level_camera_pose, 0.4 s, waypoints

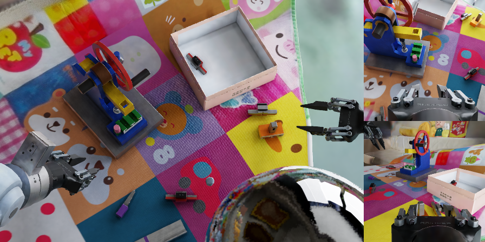R 273 1032 444, -92 31 23, 24 -1 97, 51. L -186 959 306, 33 85 42, 79 -1 -61, 36. Camera 1113, 0 92 39, 100 0 0
R568758361408531523524499597051 L454740327533585542579499439036

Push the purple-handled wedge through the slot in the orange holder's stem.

R571773362407534488488500599050 L462763305522591534585499447037
